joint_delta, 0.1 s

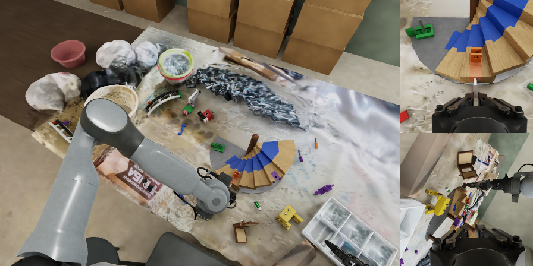R joints 27 -6 -92 84 -82 28 68, 389 -345 168, 39 89 -24, -38 39 84, 16. L joints 147 69 -89 -108 -146 -6 -62, 455 -6 33, 46 -7 -88, -10 -99 3, 9. Camera 135 -39 949, 47 23 -85, 44 -90 0

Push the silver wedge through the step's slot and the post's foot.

R500500500500500500500501 L501501499509500504504491
